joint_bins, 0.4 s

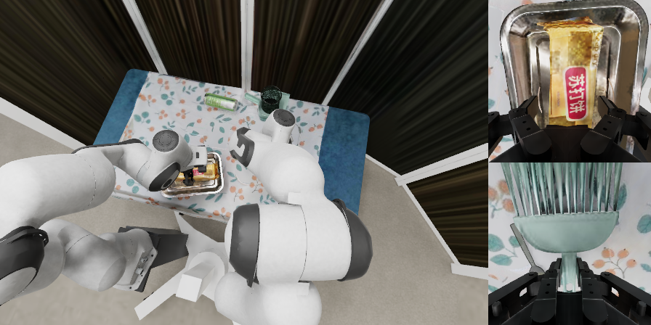R joints -4 15 14 -138 13 147 6, 458 -140 66, -12 17 -98, -79 -61 0, 19. L joints -13 -5 -11 -162 -2 158 5, 339 102 92, 1 0 -100, -95 -31 -1, 76. Camera 151 -162 1025, 28 7 -96, 24 -97 0

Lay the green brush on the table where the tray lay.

128 129 128 128 128 128 128 1 129 128 127 128 128 128 128 228
